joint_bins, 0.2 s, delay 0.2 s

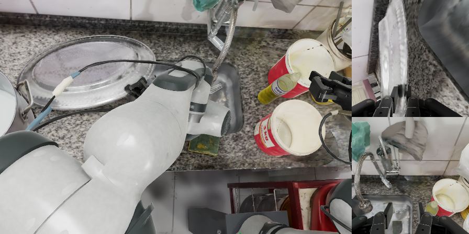R joints 5 -66 -2 -163 -7 143 7, 396 -289 594, 72 1 -69, 1 -100 0, 45. L joints -31 20 -11 -129 66 113 -44, 482 126 250, 45 67 -59, -50 -36 -79, 18. Camera 181 123 1084, 24 -16 -96, -4 -99 16

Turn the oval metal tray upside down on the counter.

128 128 128 128 128 128 128 127 127 134 128 130 130 128 123 0
